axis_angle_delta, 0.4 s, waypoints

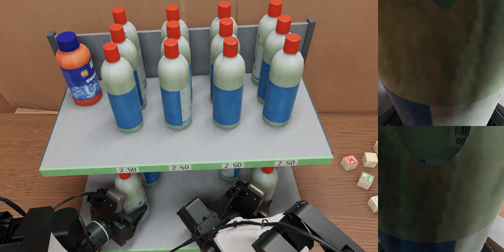R 399 -110 86, 75 -62 -23, -64 -77 -4, 57. L 379 193 84, 80 -55 -25, -56 -83 1, 57. Camera -9 8 793, 67 6 -74, 4 -100 -5

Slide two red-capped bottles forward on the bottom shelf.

right position: -0.8 -0.7 -0.1; rotation: -1.00 -0.04 -0.08 3.4; gripper: 9.8
left position: -0.6 -0.4 0.0; rotation: -0.02 -0.74 -0.68 0.8; gripper: 9.7
